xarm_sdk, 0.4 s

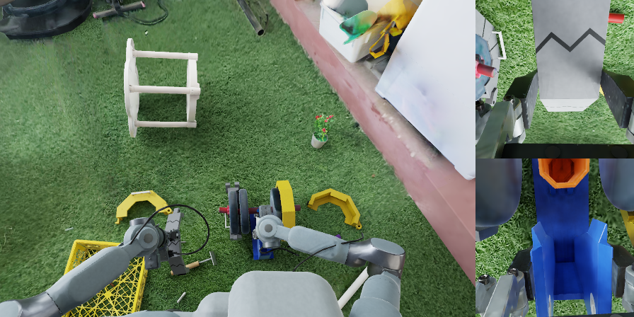R 338 -28 146, 13 0 -99, 11 -99 1, 48. L 296 326 292, 23 -7 -97, -15 98 -11, 50. Camera 63 58 1472, 43 2 -90, 3 -100 -1
right.set_servo_cartesian([338.1, -27.6, 145.7, 179.3, -7.6, 6.2])
right.set_gripper_position(402)
left.set_servo_cartesian([296.2, 325.5, 291.5, -173.7, 12.7, -170.0])
left.set_gripper_position(423)

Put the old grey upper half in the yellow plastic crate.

right.set_servo_cartesian([341.4, -28.7, 144.4, 179.0, -7.6, 6.0])
right.set_gripper_position(652)
left.set_servo_cartesian([249.1, 399.8, 290.6, -174.0, 10.5, -168.3])
left.set_gripper_position(74)
